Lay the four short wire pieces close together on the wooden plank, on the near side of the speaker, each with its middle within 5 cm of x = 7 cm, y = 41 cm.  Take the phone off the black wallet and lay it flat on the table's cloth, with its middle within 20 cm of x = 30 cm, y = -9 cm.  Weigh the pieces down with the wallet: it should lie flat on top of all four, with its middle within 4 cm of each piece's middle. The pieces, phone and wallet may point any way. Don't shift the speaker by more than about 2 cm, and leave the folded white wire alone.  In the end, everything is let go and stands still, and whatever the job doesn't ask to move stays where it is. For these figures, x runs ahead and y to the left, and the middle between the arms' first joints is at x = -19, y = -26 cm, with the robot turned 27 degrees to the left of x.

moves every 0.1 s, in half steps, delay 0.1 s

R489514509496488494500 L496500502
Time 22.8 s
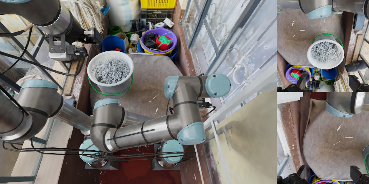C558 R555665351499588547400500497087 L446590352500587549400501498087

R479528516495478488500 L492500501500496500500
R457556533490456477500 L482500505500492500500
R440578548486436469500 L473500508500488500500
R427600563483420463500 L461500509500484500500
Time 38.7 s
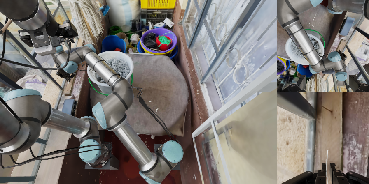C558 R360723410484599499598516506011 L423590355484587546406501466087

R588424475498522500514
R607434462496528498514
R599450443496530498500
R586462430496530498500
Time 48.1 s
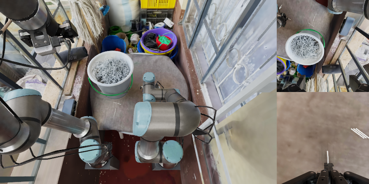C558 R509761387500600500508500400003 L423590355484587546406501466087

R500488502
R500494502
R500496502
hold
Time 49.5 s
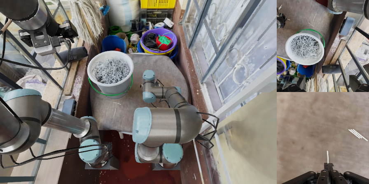C558 R508754387500600500513500401003 L423590355484587546406501466087

R407402433502460504497
R375418410502454506497
R350430394502450506497
R330438387502446506497
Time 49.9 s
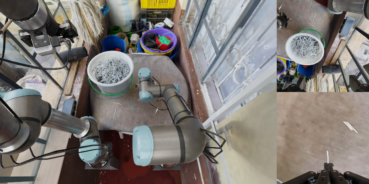C558 R498742380498600500528501404003 L423590355484587546406501466087

R318442384502444506497
R308444389502444506497
R302444392502444506497
R295444406502444506497
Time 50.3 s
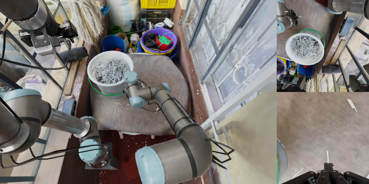C558 R477735367495600500549502413003 L423590355484587546406501466087

R290446418504442506497
R284448441504442506497
R280448461504442506497
R276448489504442506497
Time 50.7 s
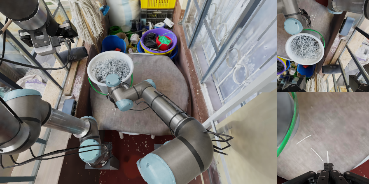C558 R452728357493600500568505427003 L423590355484587546406501466087

R277448511504442506497
R280448537506442506497
R283448558506444506497
R293450582506444506497
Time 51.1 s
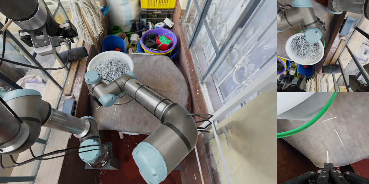C558 R426721358490599500584508446003 L423590355484587546406501466087

R300450599506444506497
R312454622506442506497
R323458637506442506497
R344466650508444507497
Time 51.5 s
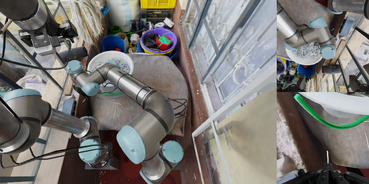C558 R401715370487599499594512467003 L423590355484587546406501466087

R361472660508446507497
R390482658508452507497
R412490654506456504497
R425500637506462504497
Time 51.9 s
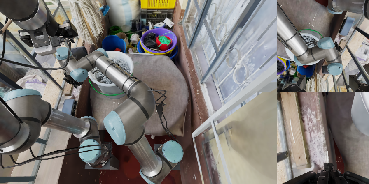C558 R384710388484599499598515489003 L423590355484587546406501466087

R433510621504466504497
R422524598504476502497
R411536581502484502497
R415546560500492500497
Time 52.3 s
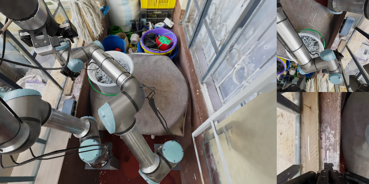C558 R375711403483599499598517503003 L423590355484587546406501466087

R423554542
R440560523
R455562515
R469560508
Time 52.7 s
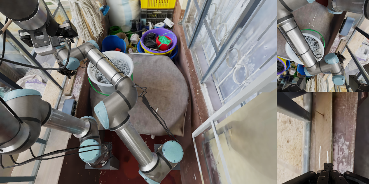C558 R365716410483598499598517506003 L423590355484587546406501466087

R480554502
R488540501
R492528499
R496522500
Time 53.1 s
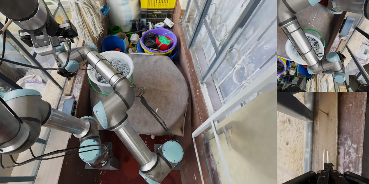C558 R362721410483598499598517506003 L423590355484587546406501466087

R498516500
R500512500
R500510500
R500508500
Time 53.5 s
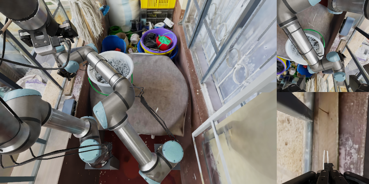C558 R362723410483598499598517506003 L423590355484587546406501466087

R500506500
hold
hold
hold
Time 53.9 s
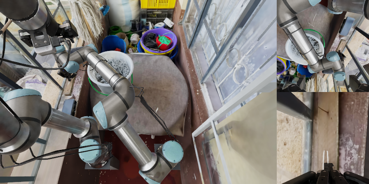C558 R362724410483599498598517506003 L423590355484587546406501466087

hold
hold
R500498500502500500514
R500498500502500500509
R500498500502500500509
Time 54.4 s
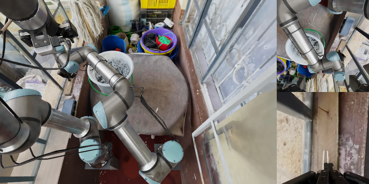C558 R362724410483599499598517506003 L423590355484587546406501466087

R500496500500500502509
R500494500
R500494500
hold
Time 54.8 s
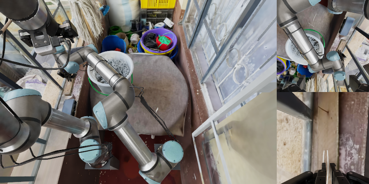C558 R362724410483599499598517506011 L423590355484587546406501466087

hold
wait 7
R506478498
R512454499
R537438491500502498514
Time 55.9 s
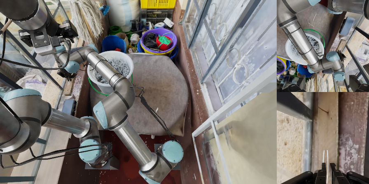C558 R362723410482598498598518506011 L423590355484587546406501466087

R557424484500502498514
R579428468500504496514
R592438451500504494514
R582456430500506494500
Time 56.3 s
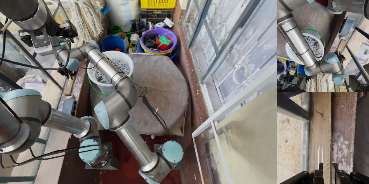C558 R368715408483599499598517505024 L423590355484587546406501466087

R565470413500506494500
R559488384500506494500
R555504358500506494500
R573524339499508492500
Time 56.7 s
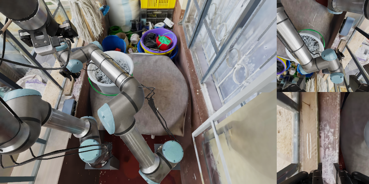C558 R377711399486599499599514503025 L423590355484587546406501466087

R590540324499508492500
R616556326499510492500
R633570332499510490500
R652582347501510490500
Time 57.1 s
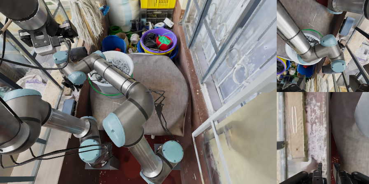C558 R387715379489599499599511499025 L423590355484587546406501466087

R665590358501510490500
R676594377501510490500
R685598390501510490500
R687596412501510490500
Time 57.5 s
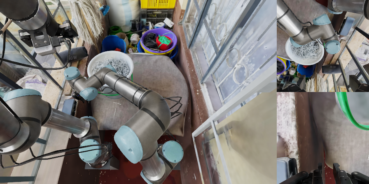C558 R406725362493600500600507495025 L423590355484587546406501466087

R688594430501510490500
R672586451501510492500
R659578468501508492500
R634574484500506494500
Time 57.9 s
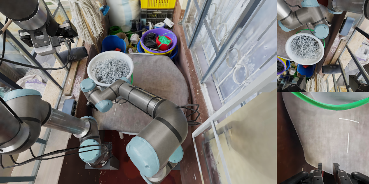C558 R427736353497600500600503491025 L423590355484587546406501466087

R613572497500506494500
R584578506
R559584515
R537576515
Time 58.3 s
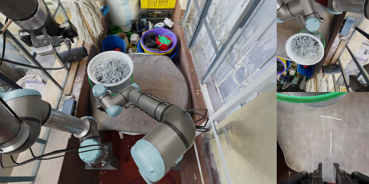C558 R441744353500600500599500489025 L423590355484587546406501466087

R523566516
R513548511
R508530507
R504518502
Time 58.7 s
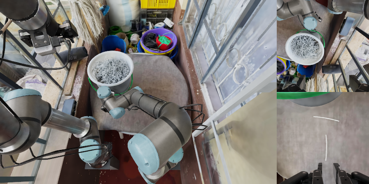C558 R445752355500600501599500488025 L423590355484587546406501466087

R504510500
R502506498
R502504498
R502504498
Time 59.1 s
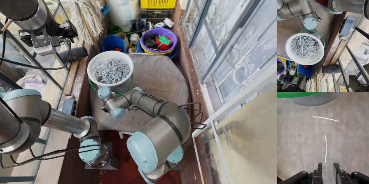C558 R445754355500600501599500488025 L423590355484587546406501466087

hold
hold
hold
hold
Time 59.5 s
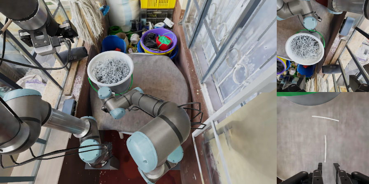C558 R445754355500600500599500488025 L423590355484587546406501466087

hold
R498514506500502500487
R497532512500506500487
R497546516500508500487
R497556516500508500490
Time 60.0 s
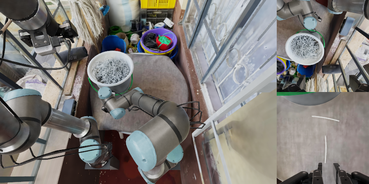C558 R445756355500600500599500487020 L423590355484587546406501466087

R499556516500508500500
R499552514500506500500
R499544510
R500536506
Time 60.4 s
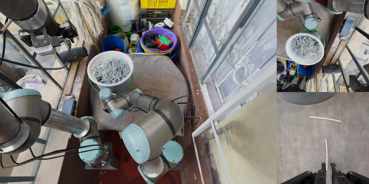C558 R445762357500600500599500484012 L423590355484587546406501466087

R500528504500504500500
R500520502
R500514502
R500510502
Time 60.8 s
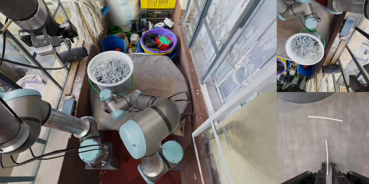C558 R445766358500600500599500483012 L423590355484587546406501466087

R500506502
hold
hold
hold
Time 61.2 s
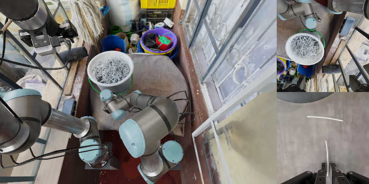C558 R445766358500600500598500483012 L423590355484587546406501466087

R500500500500500500487
R500500500498500500488
R500500500498500500488
hold
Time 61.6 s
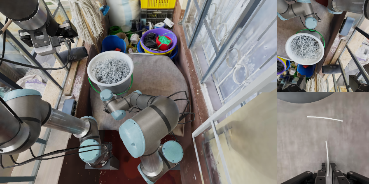C558 R445767358500600500598500483008 L423590355484587546406501466087

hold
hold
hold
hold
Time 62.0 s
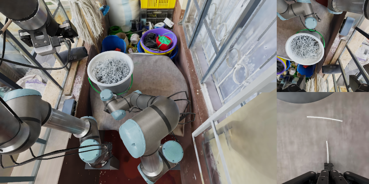C558 R445766358500600500598500482002 L423590355484587546406501466087

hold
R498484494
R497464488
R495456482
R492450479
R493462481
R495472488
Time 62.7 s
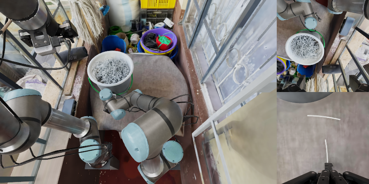C558 R445762356501600499598499482000 L423590355484587546406501466087

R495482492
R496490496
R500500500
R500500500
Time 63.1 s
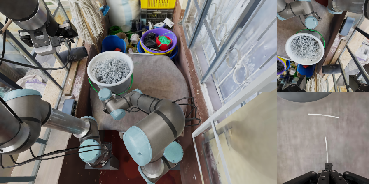C558 R445760355501600499598499482000 L423590355484587546406501466087

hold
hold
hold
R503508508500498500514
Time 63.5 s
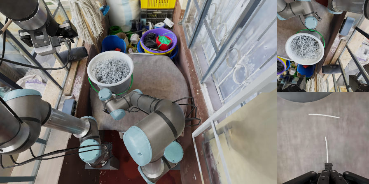C558 R445760355500600500598500482000 L423590355484587546406501466087

R505518518500494500513
R506524525500492500513
R506532529500492500513
R504530526500492500500
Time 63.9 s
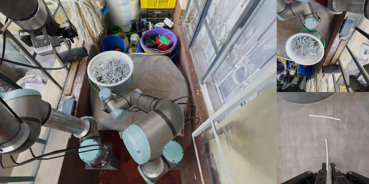C558 R445762356500600500599500484012 L423590355484587546406501466087

R504530522500494500500
R503524516
R501520512502496500500
R501514508
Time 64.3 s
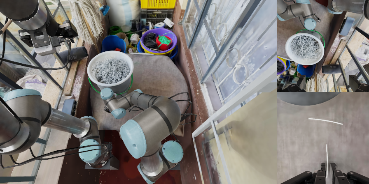C558 R446765359500600500599500487013 L423590355484587546406501466087

R502512506
R502508504
R502506502
R500504500
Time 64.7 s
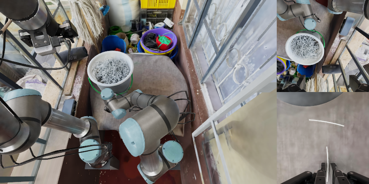C558 R446766360500600501599500488013 L423590355484587546406501466087

hold
hold
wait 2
R500502500498500498486
R500500500498500498486
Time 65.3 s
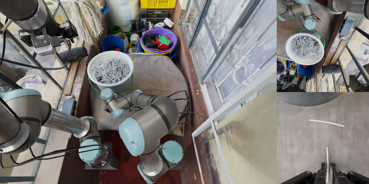C558 R446766360500600501599500488013 L423590355484587546406501466087

R500500500498500498486
hold
R500500500
hold
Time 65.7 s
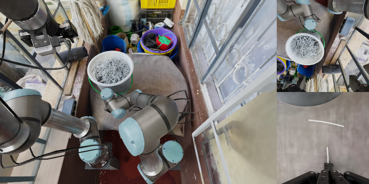C558 R446767360501600500599499488003 L423590355484587546406501466087

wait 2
R498488498
R496476494
R495464482
R492452469
R493454465
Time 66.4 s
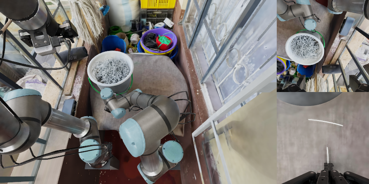C558 R446765359501600500599499488003 L423590355484587546406501466087

R493458465
R494470475
R497480482
R499488490
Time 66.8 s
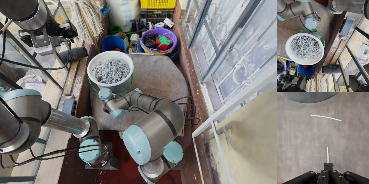C558 R445760356501600500599499488003 L423590355484587546406501466087

R498494494
R498496496
R498498498
R500498498
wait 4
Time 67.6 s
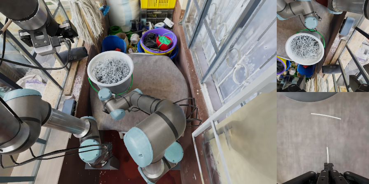C558 R445759355501600500599499488003 L423590355484587546406501466087

hold
R501476490
R499452482
R494420469
R487396461
R467396463502498502497
R446406468502496504497
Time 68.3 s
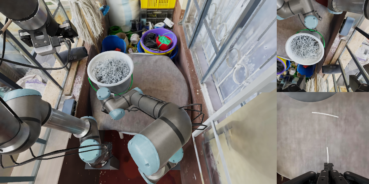C558 R445751351501600500599499488003 L423590355484587546406501466087

R411414481502494506497
R382420491501494508497
R349416510499492508497
R323414527499490508497
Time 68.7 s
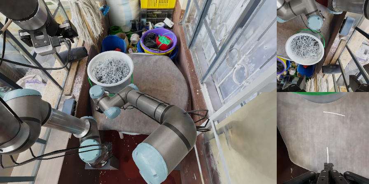C558 R436740349499600500599501490003 L423590355484587546406501466087

R310410550499490510497
R304406567499488510497
R307406587499488510497
R311406604501488510497
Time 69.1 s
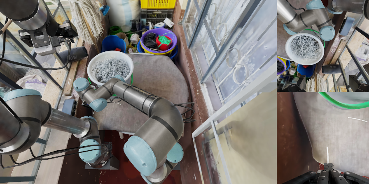C558 R414730354495600500600505494003 L423590355484587546406501466087

R320410623501488512497
R331414639501488512497
R351424659501488512497
R368432674501488510497
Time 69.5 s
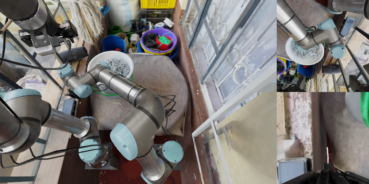C558 R392718368490600500600510499003 L423590355484587546406501466087

R402448681501490510497
R428462681501490508497
R451480663499492508497
R467494646500492506497
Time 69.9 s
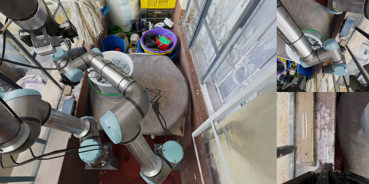C558 R379711389486599500599514504003 L423590355484587546406501466087

R455512617500494506497
R438528596
R433542567
R432552545
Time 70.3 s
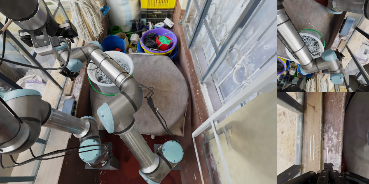C558 R373712404484599499598516506003 L423590355484587546406501466087

R446558528
R455562515
R469558508
R478554504
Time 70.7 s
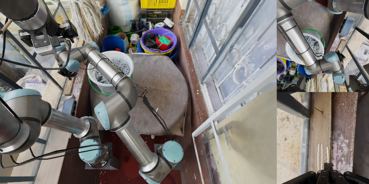C558 R366718408483599499598517507003 L423590355484587546406501466087

R486540503
R492528501
R494520500
R496512500
